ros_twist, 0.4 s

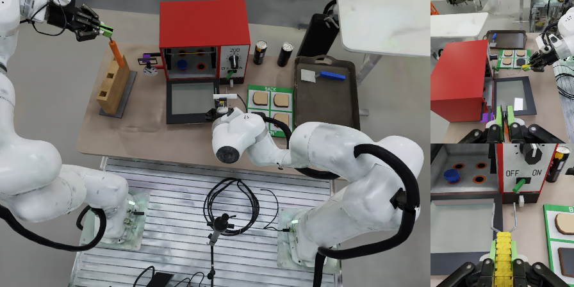R 383 8 140, 80 10 -59, 13 -99 2, 20. L 435 384 448, 16 -81 -57, -98 -20 0, 5. Camera -209 -9 1170, 39 3 -92, 11 -99 2

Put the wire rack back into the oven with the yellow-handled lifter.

right_twist: {linear: {x: -0.047, y: -0.099, z: -0.095}, angular: {x: 0.02, y: -0.16, z: -0.01}}
right_gripper: {position: 0.000}
left_twist: {linear: {x: 0.000, y: 0.000, z: 0.000}, angular: {x: 0.00, y: 0.00, z: 0.00}}
left_gripper: {position: 0.000}
